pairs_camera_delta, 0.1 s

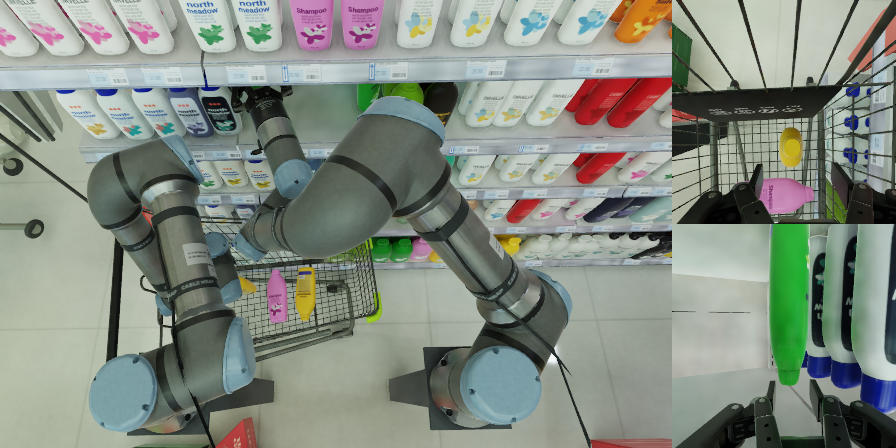R -190 -345 953, -36 -86 36, -93 35 -11, 39. L -378 169 1447, -14 37 92, -9 -93 36, 72. Camera 948, -1 -37 -93

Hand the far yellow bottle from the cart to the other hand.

R: position x=+4 y=+21 z=-11 rotation rx=+0.1 ry=-0.2 rz=-0.4 grip=-1 | L: position x=+0 y=+2 z=+1 rotation rx=-0.3 ry=-0.1 rz=+0.1 grip=+1
